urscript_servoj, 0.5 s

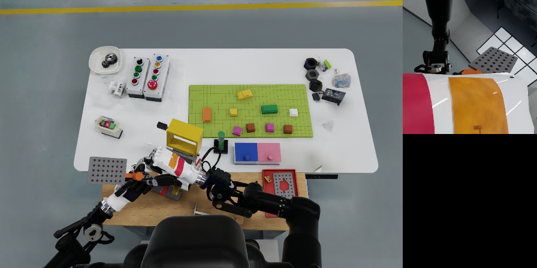R joints 47 -4 19 88 -82 -26 17, 286 172 316, -54 84 9, 63 32 71, 23, tips -71 112 181, -80 165 200, -69 120 145, -87 120 134, -108 124 127. L joints 11 41 -58 -103 10 -37 -19, 287 177 307, 2 -30 95, 78 -59 -20, 38, tips -1 137 172, 4 199 183, 17 144 132, 32 153 122, 53 161 116. Camera 19 -29 1207, 41 2 -91, 2 -100 -2
servoj([0.8274, -0.0708, 0.3315, 1.5434, -1.4314, -0.4451, 0.2913]) # right
rq_move(193) # right
set_thumb([-0.071, 0.112, 0.181]) # right
set_index([-0.080, 0.165, 0.200]) # right
set_middle([-0.069, 0.120, 0.145]) # right
set_ring([-0.087, 0.120, 0.134]) # right
set_little([-0.108, 0.124, 0.127]) # right
servoj([0.1839, 0.7168, -1.0189, -1.7996, 0.1692, -0.6524, -0.3337]) # left
rq_move(151) # left
set_thumb([-0.001, 0.137, 0.172]) # left
set_index([0.004, 0.199, 0.183]) # left
set_middle([0.017, 0.144, 0.132]) # left
set_ring([0.032, 0.153, 0.122]) # left
set_little([0.053, 0.161, 0.116]) # left

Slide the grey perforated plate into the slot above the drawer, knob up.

servoj([0.8158, -0.0882, 0.3297, 1.5569, -1.4420, -0.4537, 0.2934]) # right
rq_move(233) # right
servoj([0.1924, 0.6685, -1.0190, -1.6775, 0.2620, -0.7259, -0.3801]) # left
rq_move(135) # left
set_thumb([-0.001, 0.138, 0.172]) # left
